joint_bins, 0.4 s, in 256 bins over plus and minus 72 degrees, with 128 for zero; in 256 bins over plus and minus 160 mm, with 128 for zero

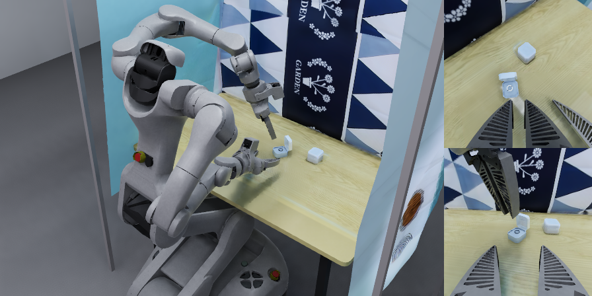R joints -122 -2 -20 -142 -13 -24 -5, 266 -81 59, 91 14 -39, 15 -99 0, 85. L joints -29 31 105 -110 -144 39 53, 334 -49 120, 28 -21 -94, -61 -79 0, 23. Base. Camera -1071 -1082 1239, 61 56 -56, 68 -73 0

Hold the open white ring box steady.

128 128 128 128 128 128 128 181 128 128 128 128 128 128 128 48 142 130 128
